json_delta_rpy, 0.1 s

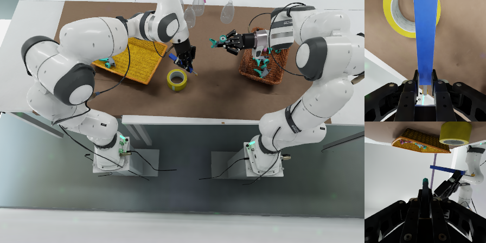R 445 -147 191, -9 99 -8, -99 -10 -11, 13. L 315 3 168, -27 -29 -92, 78 -63 -3, 20. Camera -278 19 1054, 33 1 -94, 3 -100 0

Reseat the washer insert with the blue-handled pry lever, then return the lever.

{"right": {"position": {"x": 0.0, "y": -20.5, "z": 0.5}, "rotation": {"roll": -5.0, "pitch": -6.3, "yaw": 1.7}, "grip": 0.00}, "left": {"position": {"x": -3.6, "y": 1.2, "z": -15.3}, "grip": 0.00}}
